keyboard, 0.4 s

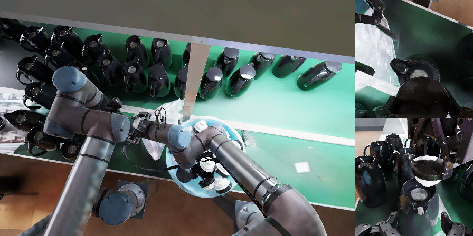R -213 793 175, -74 61 26, 33 0 94, 69. L -300 758 231, 0 100 0, -97 0 -24, 77. Camera 1001, 0 97 26, 100 0 0

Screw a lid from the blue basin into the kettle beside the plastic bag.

R> a7 f5 w3 x17 L> d2 f7 s10 x18
